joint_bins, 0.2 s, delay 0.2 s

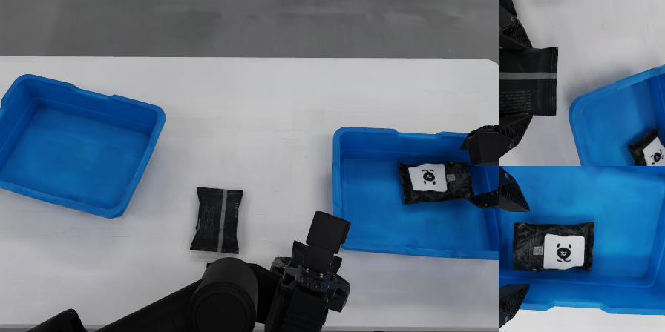R joints -46 -58 53 -70 8 -4 62, 534 -391 81, 23 22 -95, 96 8 25, 86. L joints -25 9 -61 -104 85 45 81, 347 -113 56, 48 -17 -86, -31 -95 1, 77. Camera 129 -21 845, 46 2 -89, 5 -100 0

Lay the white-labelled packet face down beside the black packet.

126 139 131 146 133 121 122 206 121 132 118 131 133 117 126 85
